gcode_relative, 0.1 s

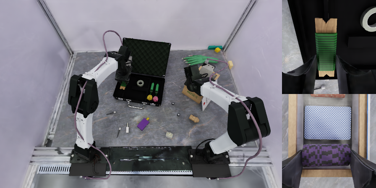R 373 -290 100, 59 -51 -63, -64 -76 1, 77. L 422 144 78, 31 -5 -95, -22 -97 -2, 31. Camera -112 15 859, 49 3 -87, 1 -100 -3

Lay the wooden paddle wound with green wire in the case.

T1 G91 G1 X0.0 Y0.0 Z0.0 A0.0 B0.0 C0.0 S35.8
T2 G91 G1 X0.2 Y-0.6 Z0.1 A0.0 B0.0 C0.0 S0.0
